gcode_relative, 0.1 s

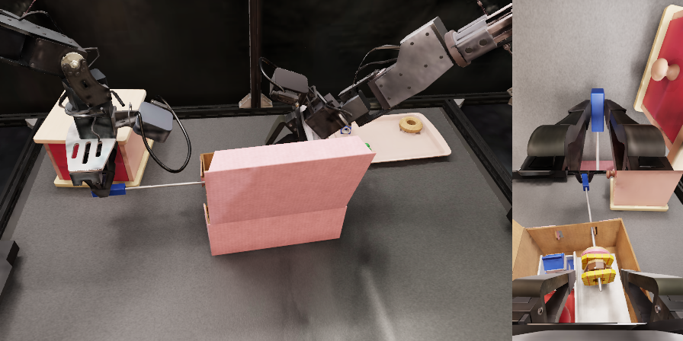R 172 3 77, 3 76 -65, 100 -5 -1, 53. L 154 252 70, 0 0 -100, 100 8 0, 14. Camera -314 55 530, 73 -6 -69, -8 -100 0

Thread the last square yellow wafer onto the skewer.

T1 G91 G1 X0.2 Y-6.2 Z11.4 A-1.0 B0.6 C-0.6 S53.5
T2 G91 G1 X0.0 Y0.0 Z0.0 A0.0 B0.0 C0.0 S0.0
